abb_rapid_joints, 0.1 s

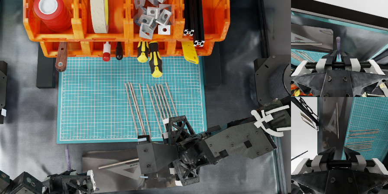R joints 27 10 18 -6 49 21, -179 -84 113, -4 25 -97, 99 16 0, 30. L joints -46 23 13 13 68 27, -235 180 46, 29 1 -96, -18 98 -4, 7. Camera -167 8 791, 19 -5 -98, -3 -100 5
T_ROB_R: MoveAbsJ [26.8,9.8,17.7,-5.5,48.6,21.4], vmax, fine, tool0;
T_ROB_R: g_MoveTo 30.0;
T_ROB_L: MoveAbsJ [-45.7,22.7,12.6,12.6,68.1,27.3], vmax, fine, tool0;
T_ROB_L: g_MoveTo 7.3;

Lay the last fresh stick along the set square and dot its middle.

T_ROB_R: g_MoveTo 30.3;
T_ROB_L: MoveAbsJ [-47.6,25.8,9.5,13.8,73.1,29.4], vmax, fine, tool0;
T_ROB_L: g_MoveTo 0.0;
